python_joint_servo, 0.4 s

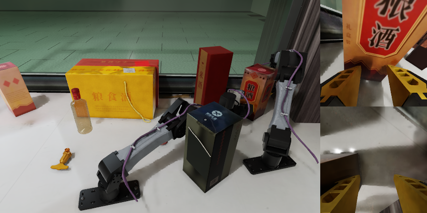R joints -35 134 117 -75 -12 -56, 389 -540 55, 10 18 -98, 37 -92 -13, 64. L joints -66 166 135 25 3 -21, 301 -382 75, 36 -93 -11, -86 -37 35, 51. Camera -433 238 619, 82 -19 -54, -22 -97 0
right.servo_j([-0.607, 2.338, 2.051, -1.301, -0.214, -0.980])
right.gripper.move(0.064)
left.servo_j([-1.145, 2.898, 2.353, 0.437, 0.055, -0.358])
left.gripper.move(0.051)

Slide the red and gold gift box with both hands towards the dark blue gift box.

right.servo_j([-0.586, 2.287, 2.017, -1.385, -0.235, -0.954])
left.servo_j([-1.151, 2.921, 2.375, 0.419, 0.039, -0.345])
left.gripper.move(0.050)
